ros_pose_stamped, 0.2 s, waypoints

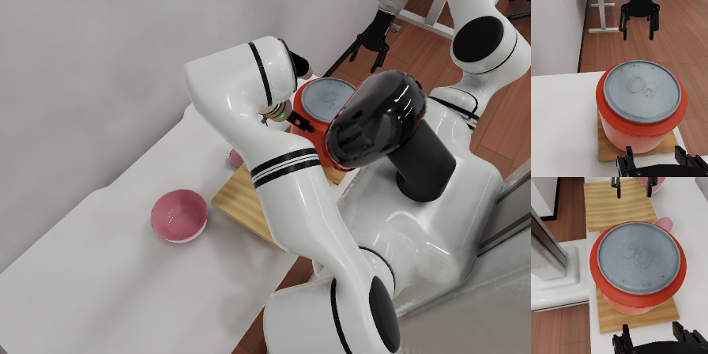R 243 -475 129, 4 40 -91, 99 -11 0, 61. L 279 -194 127, -7 -57 -82, -99 12 0, 61. Camera 29 316 803, 29 -42 -86, -82 -57 0
right_pose: {position: {x: 0.2431, y: -0.4753, z: 0.1292}, orientation: {x: -0.729, y: -0.652, z: -0.154, w: 0.139}}
right_gripper: {position: 0.0613}
left_pose: {position: {x: 0.2794, y: -0.1944, z: 0.1268}, orientation: {x: 0.634, y: -0.712, z: 0.200, w: 0.227}}
left_gripper: {position: 0.0607}

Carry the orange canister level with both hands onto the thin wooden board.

finished: true
